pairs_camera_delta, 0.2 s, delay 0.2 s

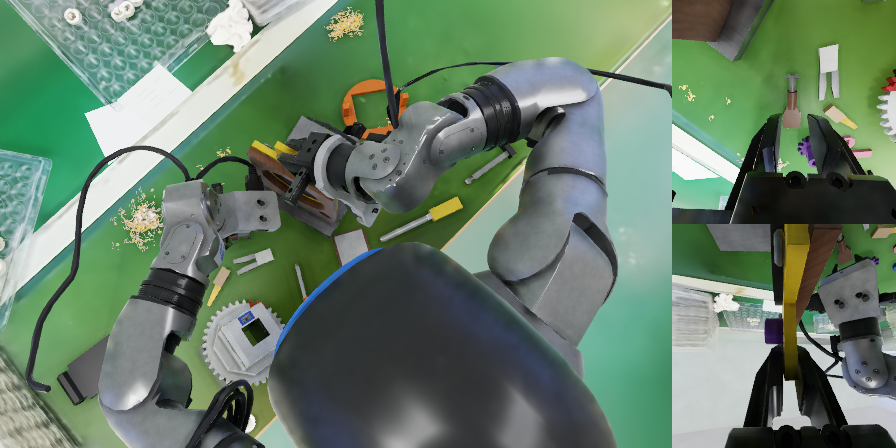R -56 -79 588, -64 -23 74, -50 85 -17, 8. L -158 13 724, 0 19 98, 16 97 -19, 25. Camera 765, 0 -19 -98

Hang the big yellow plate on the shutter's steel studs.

R: position x=+1 y=+2 z=+6 rotation rx=-0.4 ry=-0.4 rz=-0.4 grip=-8 | L: position x=+0 y=+0 z=+0 grip=-1
